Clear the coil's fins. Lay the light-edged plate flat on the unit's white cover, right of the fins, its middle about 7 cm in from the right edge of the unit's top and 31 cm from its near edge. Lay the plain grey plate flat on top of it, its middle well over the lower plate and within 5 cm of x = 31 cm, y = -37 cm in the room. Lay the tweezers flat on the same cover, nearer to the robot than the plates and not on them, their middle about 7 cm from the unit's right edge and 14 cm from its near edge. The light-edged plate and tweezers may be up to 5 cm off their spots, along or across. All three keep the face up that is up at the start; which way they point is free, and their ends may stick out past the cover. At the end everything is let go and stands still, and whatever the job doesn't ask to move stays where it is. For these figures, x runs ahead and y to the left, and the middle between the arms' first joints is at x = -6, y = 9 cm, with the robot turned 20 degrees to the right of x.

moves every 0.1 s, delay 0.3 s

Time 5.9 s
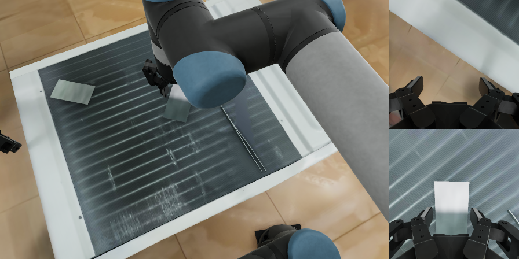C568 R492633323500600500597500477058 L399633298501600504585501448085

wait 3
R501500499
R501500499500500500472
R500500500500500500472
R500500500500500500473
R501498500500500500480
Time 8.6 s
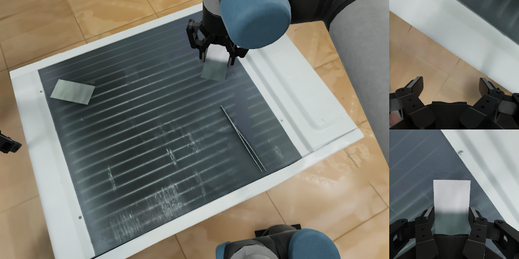C568 R518627347500600500598500478050 L399633298501600504585501448085

R526502513
R506501504
hold
hold
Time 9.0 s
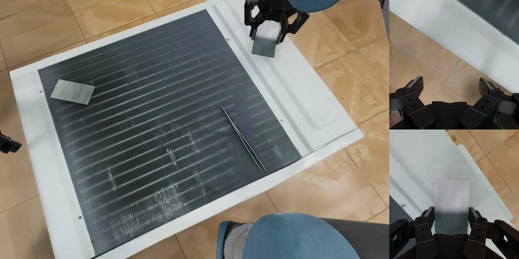C568 R544627361500600500597500478050 L399633298501600504585501448085

hold
R500507501
R500518501
R500523500
R500516500
R500506499
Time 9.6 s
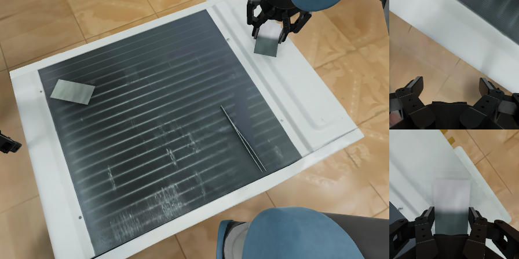C568 R545629362500600500598500478050 L399633298501600504585501448085

R500502499
hold
hold
R500501499499500500514
